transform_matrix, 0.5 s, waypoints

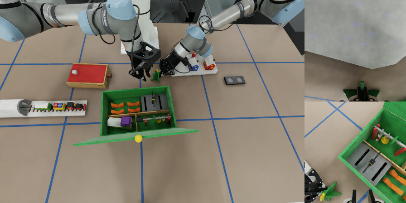R 431 25 173, 13 25 -96, 70 -71 -9, 26. L 315 114 19, 28 -58 -77, 90 44 0, 6. Camera 804 7 707, -41 7 -91, 6 100 5
right matrix: 0.699 0.703 0.128 0.431 0.664 -0.706 0.247 0.025 0.264 -0.087 -0.961 0.173; gripper: 0.026
left matrix: -0.336 0.899 0.280 0.315 0.691 0.438 -0.575 0.114 -0.640 0.000 -0.768 0.019; gripper: 0.006

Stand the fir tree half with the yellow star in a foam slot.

right matrix: 0.900 0.436 0.002 0.325 0.436 -0.900 0.003 0.094 0.003 -0.002 -1.000 0.125
left matrix: -0.338 0.899 0.279 0.314 0.691 0.438 -0.575 0.114 -0.639 -0.001 -0.769 0.019; gripper: 0.000
